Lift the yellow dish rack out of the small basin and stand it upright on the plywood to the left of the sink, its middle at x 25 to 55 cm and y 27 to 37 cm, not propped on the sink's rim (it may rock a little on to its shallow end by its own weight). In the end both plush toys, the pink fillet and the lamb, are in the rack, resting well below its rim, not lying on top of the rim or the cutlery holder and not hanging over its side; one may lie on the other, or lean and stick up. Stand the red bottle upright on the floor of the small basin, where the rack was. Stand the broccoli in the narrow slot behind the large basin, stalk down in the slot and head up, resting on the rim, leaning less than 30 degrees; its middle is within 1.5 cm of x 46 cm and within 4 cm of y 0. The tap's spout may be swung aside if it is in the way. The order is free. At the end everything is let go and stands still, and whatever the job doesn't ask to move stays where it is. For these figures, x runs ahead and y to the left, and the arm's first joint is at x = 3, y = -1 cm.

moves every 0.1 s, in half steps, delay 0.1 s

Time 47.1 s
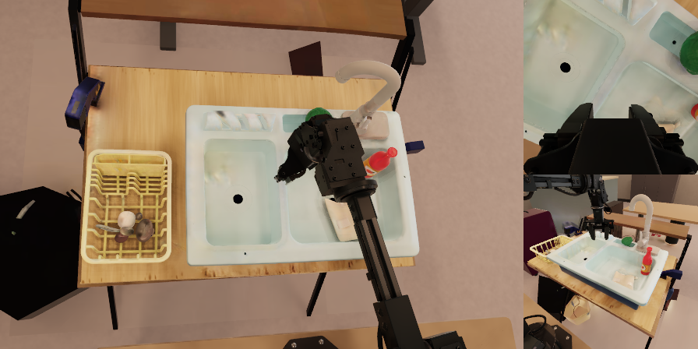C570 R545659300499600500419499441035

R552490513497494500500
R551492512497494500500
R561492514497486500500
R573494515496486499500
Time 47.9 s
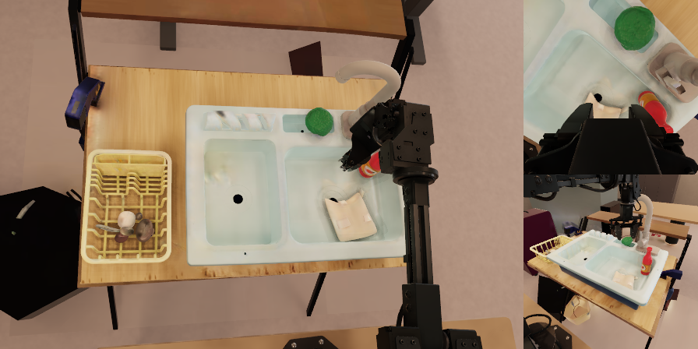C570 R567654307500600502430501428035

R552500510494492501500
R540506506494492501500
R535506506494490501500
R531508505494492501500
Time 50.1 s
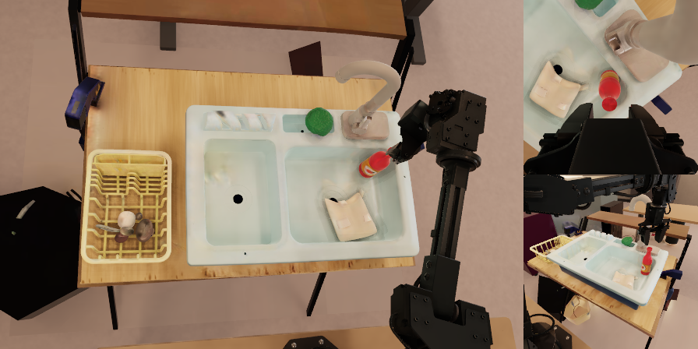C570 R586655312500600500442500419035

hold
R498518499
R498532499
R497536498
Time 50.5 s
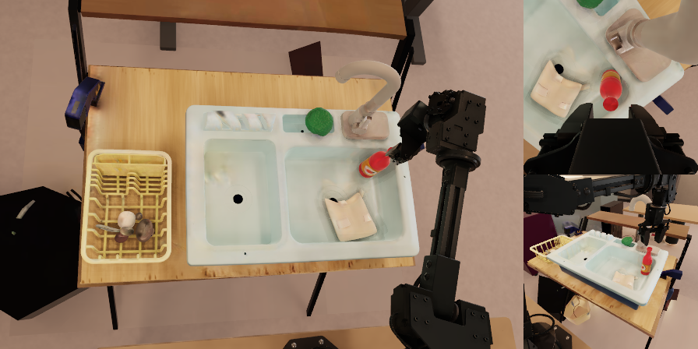C570 R586657311499600499442498419035

R496528502
R499516502
R498512503
R498516503
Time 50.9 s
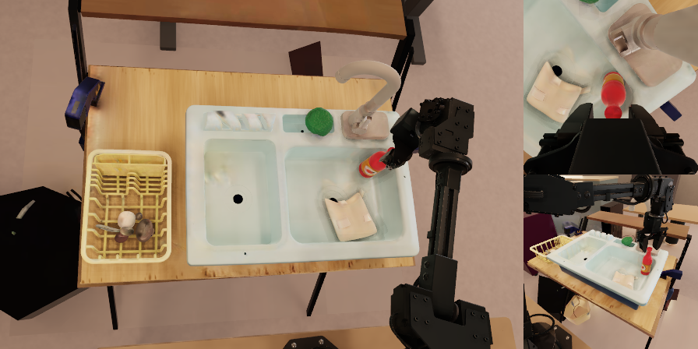C570 R586661311499600498442498419035

R496518502
R496518502
R496516502
R498516503
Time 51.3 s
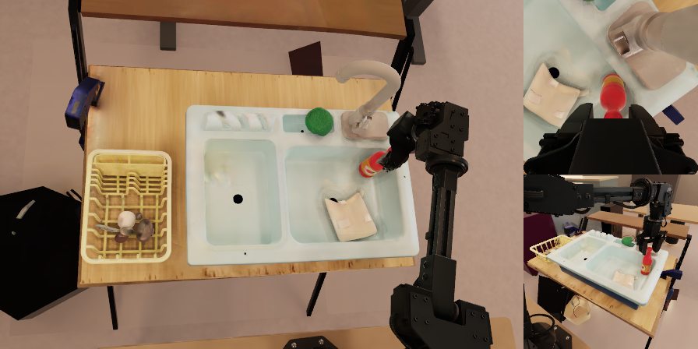C570 R586664311499600498442498419035

R498510503500500500465
R498506503500500500465
R498504503502500501480
R498504503503500500485
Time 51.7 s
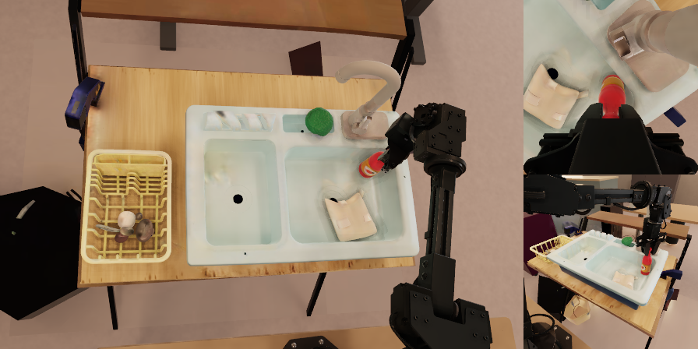C570 R586665311499600498442498419015

R498504503501500498486
R496504502500500500486
R496504502
R498504503
R498504503
R498502503
R498504503
R496504502
R497504500
R496504502
R498504503
R498504503
R498504503
R496504502
R497504500
R496504502
R498504503
R498504503
R498504503
R496504502
R497504500
R496504502
R498504503
R499504502
R498504503
R498504503
R498504503
R474466501
R451430497502498501490
R431438493
R422460488506496499490
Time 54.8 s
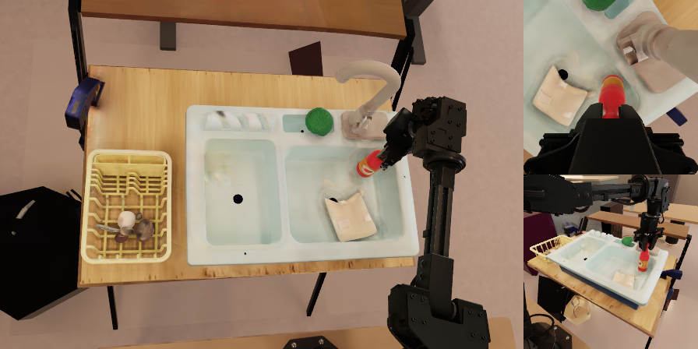C570 R581660310499600496442496418015

R424472485
R428470488
R427464492501496498490
R426462494
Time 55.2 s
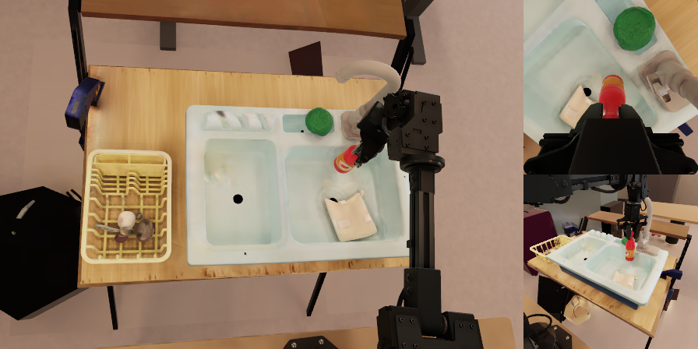C570 R568654309499600497443497418015

R451474497
R450476494503496500490
R438472490
R427470489503496500490
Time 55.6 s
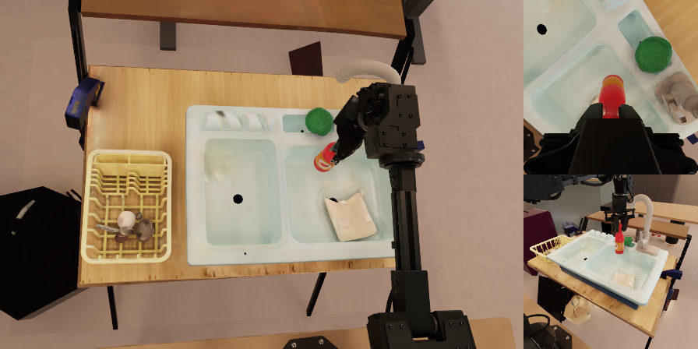C570 R557650308499600497444497417015

R421474487503494500490
R421476487
R425478491502496501490
R424486490
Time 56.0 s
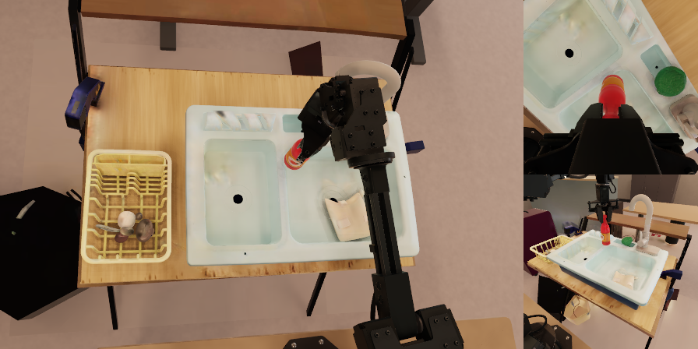C570 R543644306498600498446498416015

R422492488500496500490
R422494488500494500490
R441526490500494497490
R460556491
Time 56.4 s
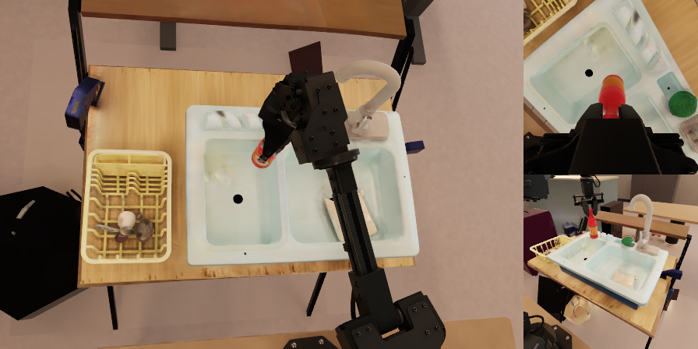C570 R530642304498600499449498414015

R473560493500498500490
R485552497
R492546497503498500490
R497540498
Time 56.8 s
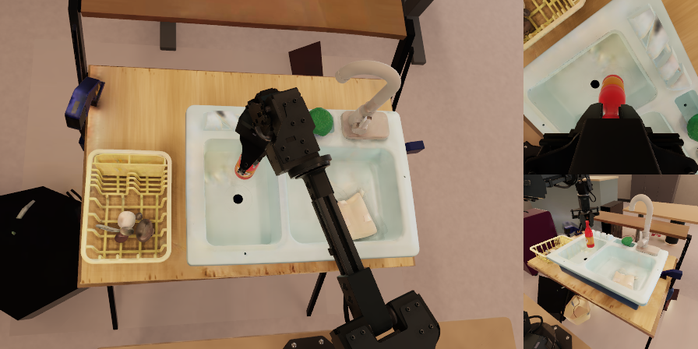C570 R526654303499600496451496413015

R496526499
R494520501
R494520501
R496518499
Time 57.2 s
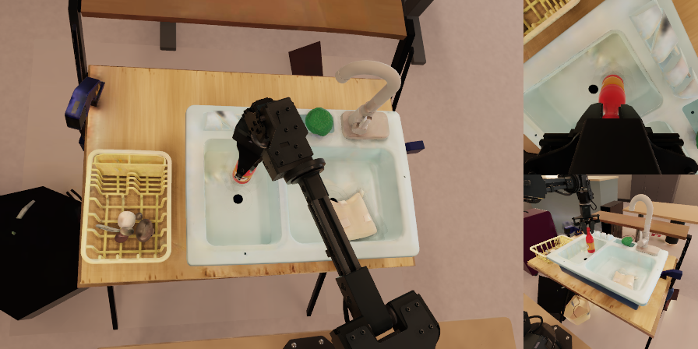C570 R526660303499600496451496413015

R497516500
R496516502
R494514501
R494512501
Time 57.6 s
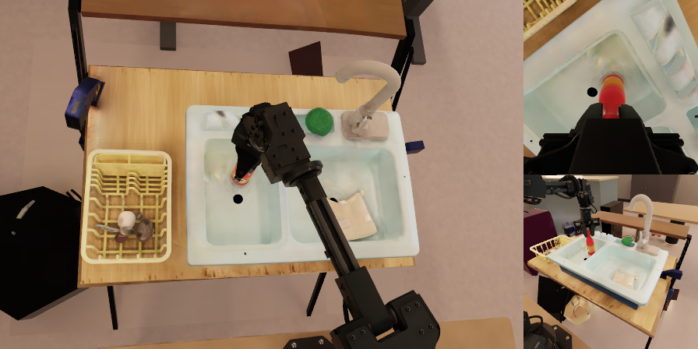C570 R526663303499600497451497413015

R497510500
R497506500
R496504499
R496504499
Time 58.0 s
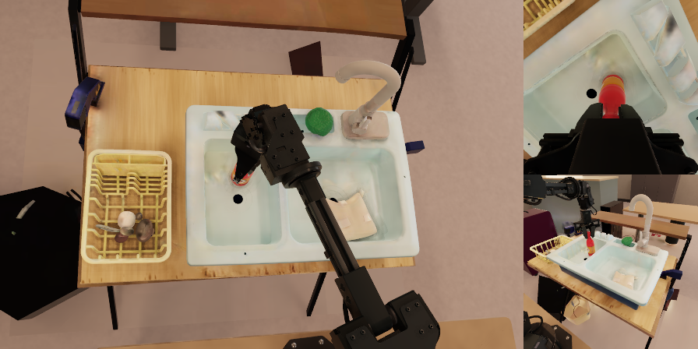C570 R526664303499600497451497413015

R496502502
R496502499
R496504499
R494504501
R496504499
R497504500
R496502499
R496502499
R494504501
R494504501
R496504499
R496504499
R494502501
R494504501
R496504499
R496504499
R494504501
R496502499
R496504499
R494504501
R496502499
R496504499
R494502501502500501522
R496502499502500501522
R497504500503500500516
R496502502
R494502501
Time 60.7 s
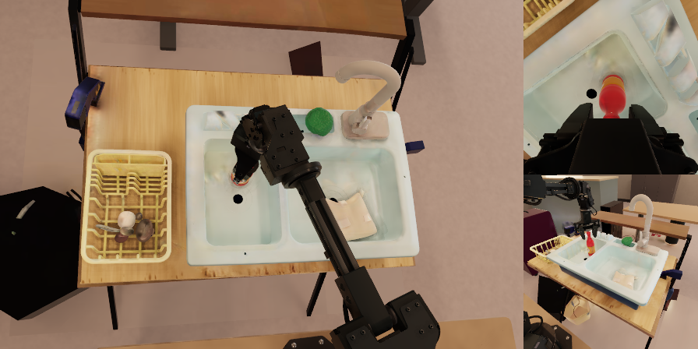C570 R526664303499600497451497413035

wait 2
R517468497
R535436493
R551466487502498501511
R567500486503498502511
R571522480502500501506
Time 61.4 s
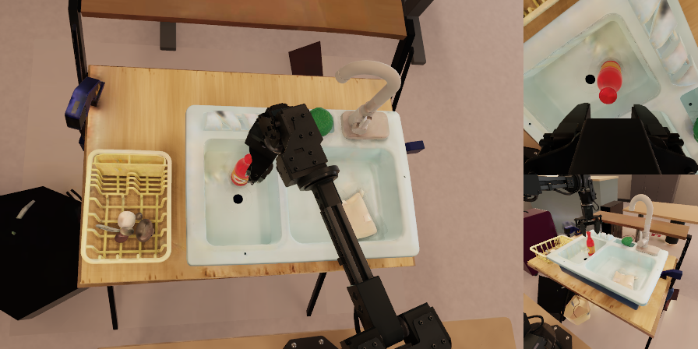C570 R532660301499600496453496412042

R544514490
R544508490
R555514488504498501500
R566520483
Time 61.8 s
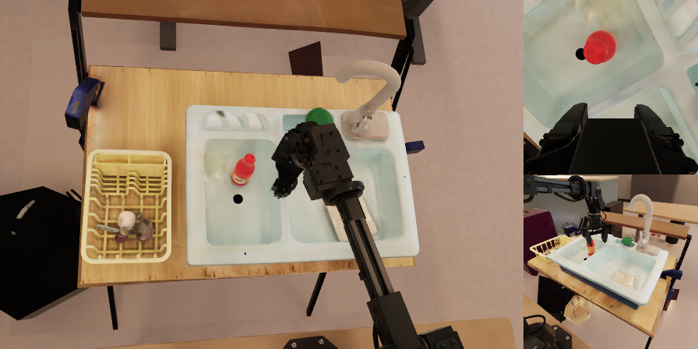C570 R542665298499600496454496411046

R569518486503502500500
R570518484503500500500
R567518486
R543508491
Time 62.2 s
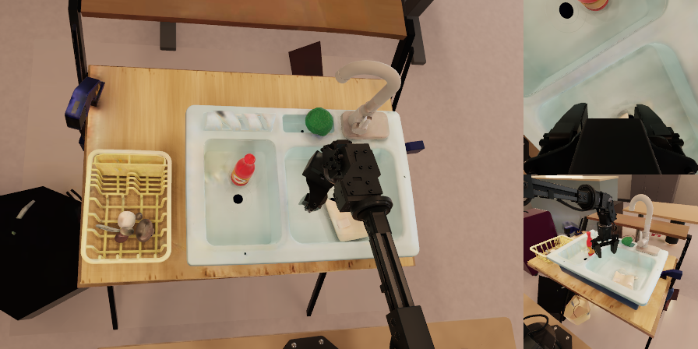C570 R555670294499600495456496410046

R532512493504502501500
R528518495506498499500
R526520494
R521516495
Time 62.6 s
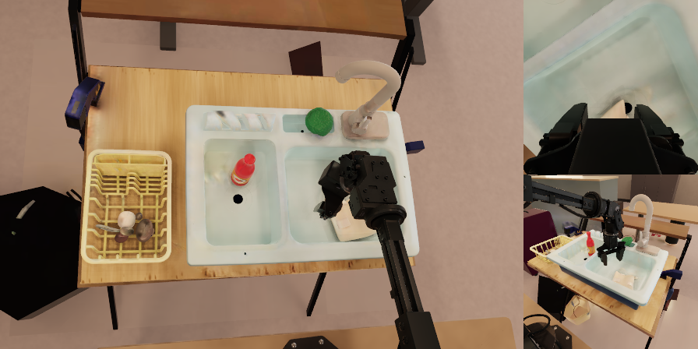C570 R562674293499600497456497410046

R518512496
R515510496500498500500
R514508498
R513508499
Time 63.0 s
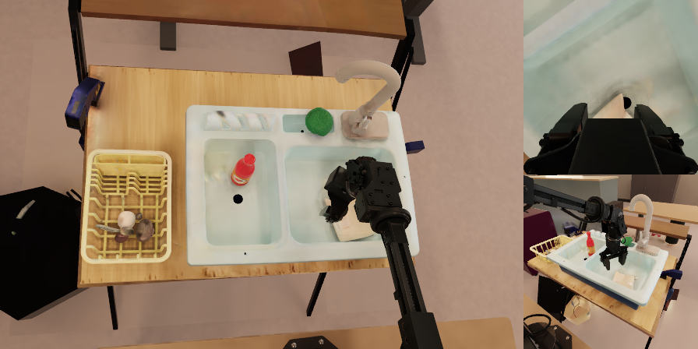C570 R565676292499600497457497410046

R512510497
R512510497
R508506499
R504502501
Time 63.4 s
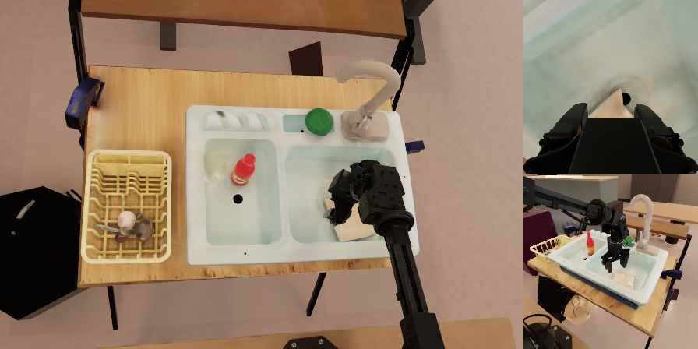C570 R567677292499600497457497410046

hold
hold
R502516501
R503528500
R502530497
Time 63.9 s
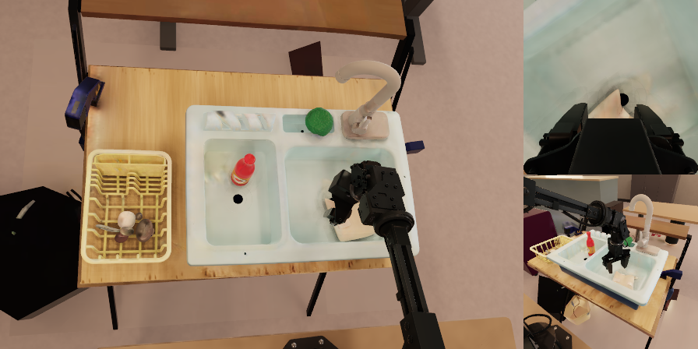C570 R567679292500600499456499410046

R503524500
R502512501
R501512498
R501514498
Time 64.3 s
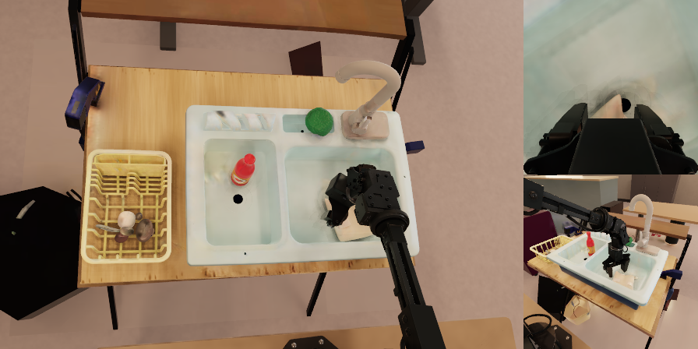C570 R567683292500600498457498410046

R501518498
R500518500
R500518500
R501510498500500500494
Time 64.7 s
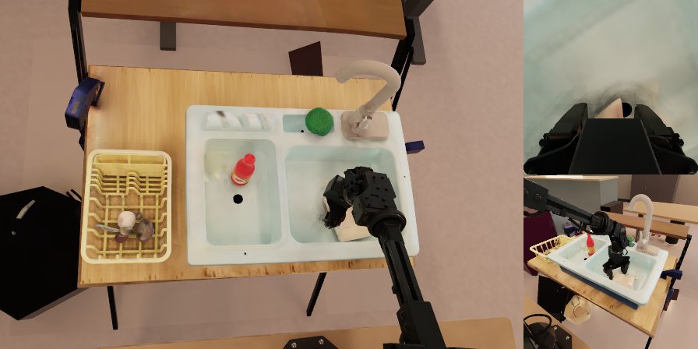C570 R567685292500600498457498410046

R500504500500500500494
R500502500502500501488
R502502501502500501488
R500502500500500500488
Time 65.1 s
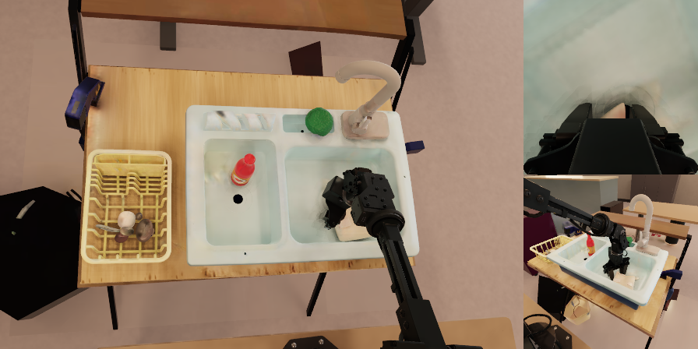C570 R567686292499600498457498410034

R500500500500500500488
R501502498500500500488
R500502500500500500488
R500500500500500500488
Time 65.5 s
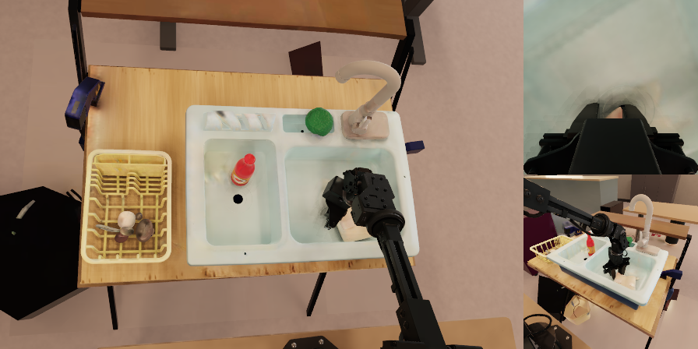C570 R567686292499600498457498410022

R500500500500500500494
R500502500500500500494
R500502500500500500494
R500500500500500500504
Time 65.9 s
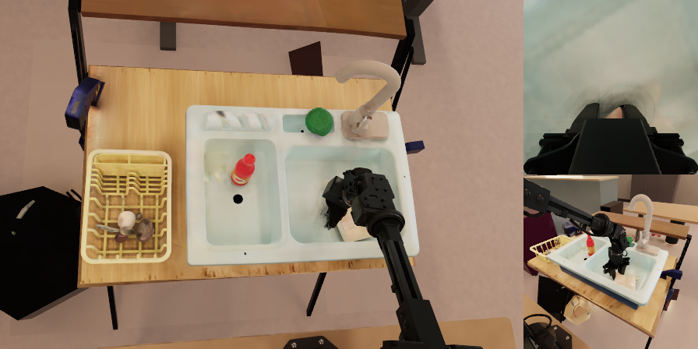C570 R567686292499600498457498410022

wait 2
R496454502
R491406506
R467414506504504501500
R442442502510506500500
R427458495504504501500
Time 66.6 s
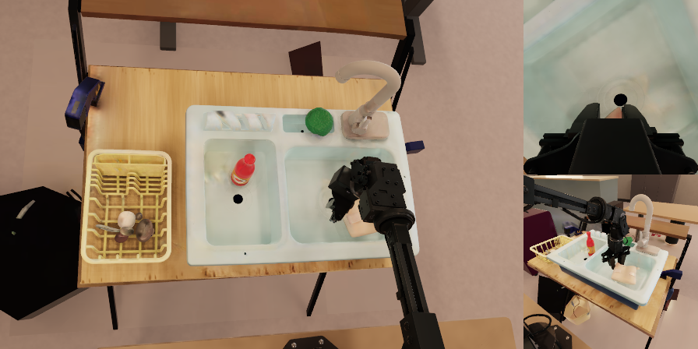C570 R566676293499600498455498411021

R449472495
R450474498504502501504
R439472496504508501500
R425470495504504501500
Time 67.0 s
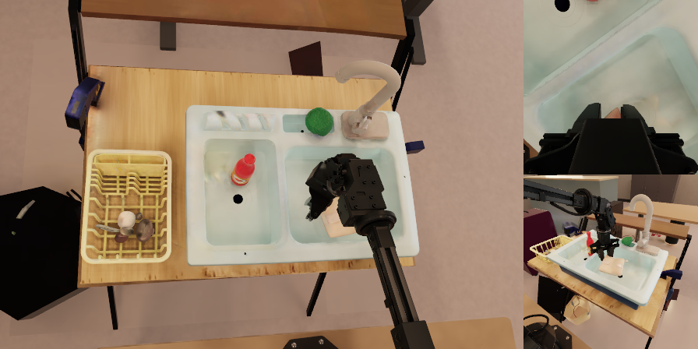C570 R554671292498600500450499413019

R449478495
R450482494502502501500
R437482495504508501500
R423480494504504501500
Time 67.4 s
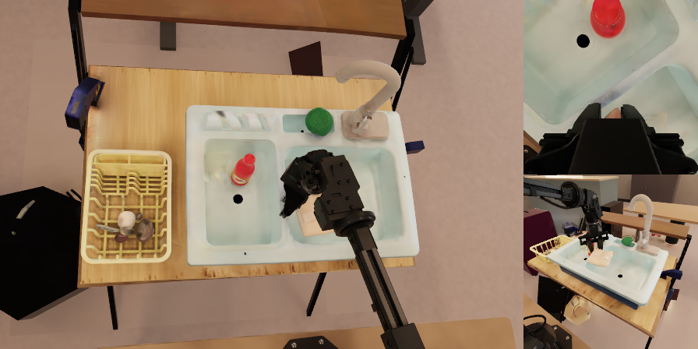C570 R542667292497600503446501416019

R446486493
R450486494501502498500
R440484494501508498500
R426480494503504500500
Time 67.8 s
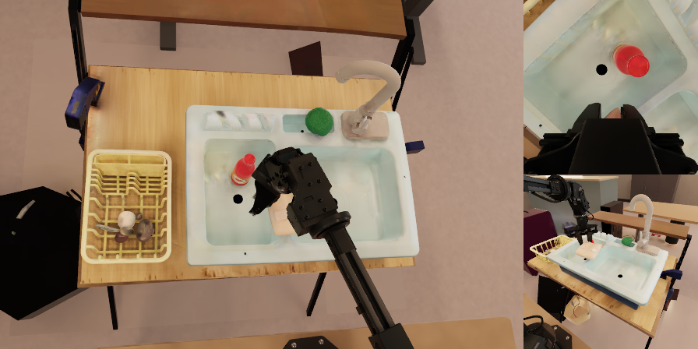C570 R531663292496600506442502418019

R449486493
R449488493498502499500
R439482496501508498500
R429480493503504500500
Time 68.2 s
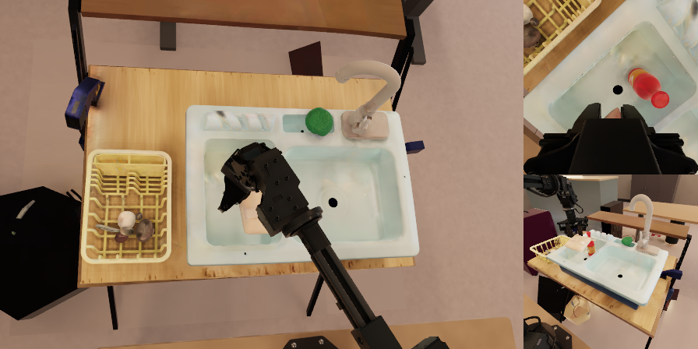C570 R521660291495600507440503420019

R448490490
R449490493501502498500
R439482493501508498500
R427480492501506498500
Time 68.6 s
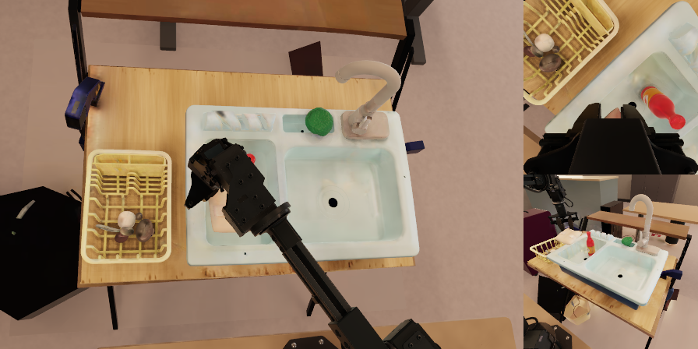C570 R508656291495599510436504423019

R450492491
R451494492501504498500
R439484493503508500500
R427480492503506500500
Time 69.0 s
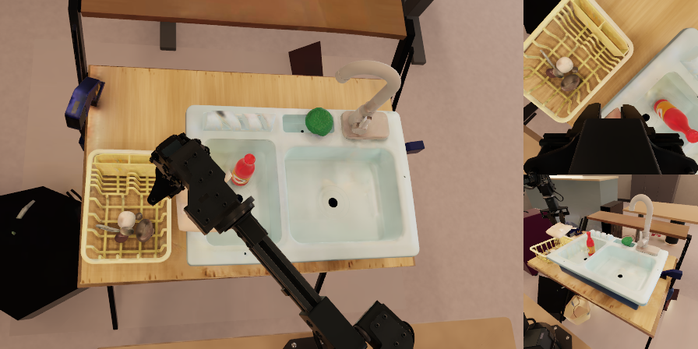C570 R497652291495599511433505426019

R450492491
R450502491501504496500
R437500492502510497500
R424500492503510500500
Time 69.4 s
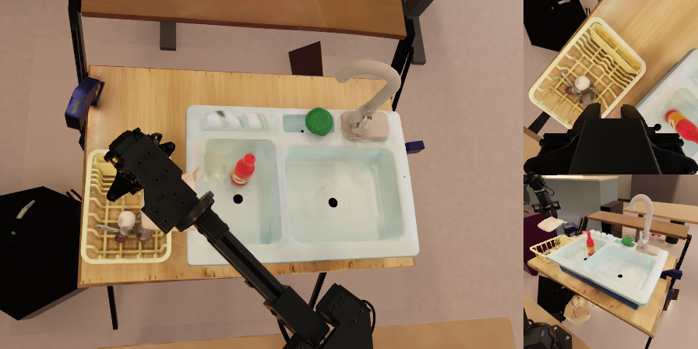C570 R486649291495599514430507429019

R449508488
R469542492500504497500
R478560496502510497500
R480560498506510499500
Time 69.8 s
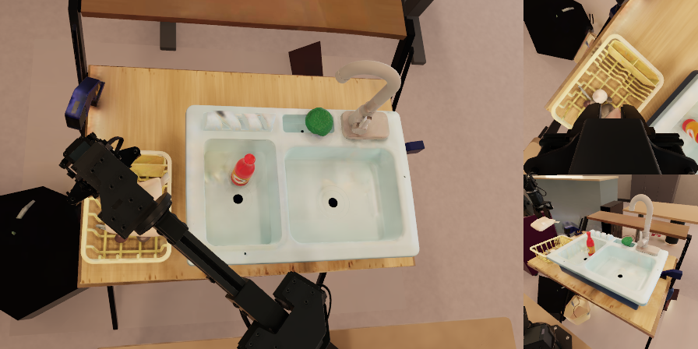C570 R477651289496599514428507431019

R484548496503506500500
R490538493503504500500
R495532497504504501500
R499528494503504500500
